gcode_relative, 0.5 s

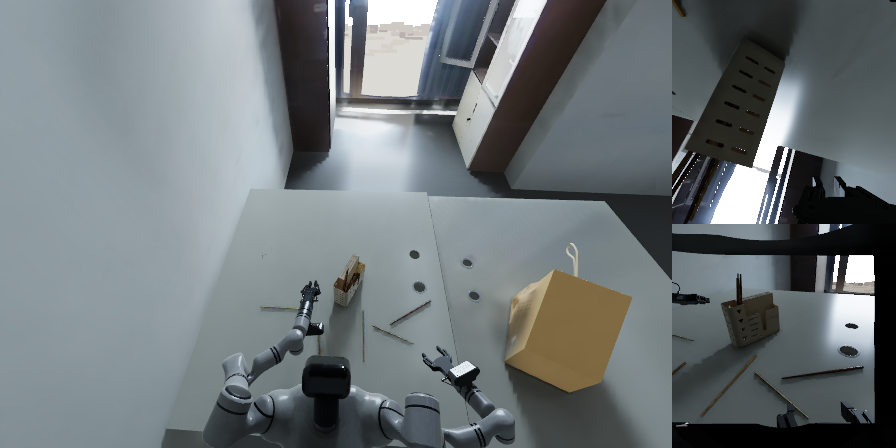R 246 -398 156, 75 36 -55, 42 -91 -2, 62. L 530 101 161, 92 -9 -38, -1 96 -26, 19. Camera -64 -30 1349, 63 2 -78, 3 -100 0

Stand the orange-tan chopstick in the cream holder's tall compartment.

T2 G91 G1 X5.6 Y65.1 Z-56.4 A9.9 B15.6 C13.1 S20.5
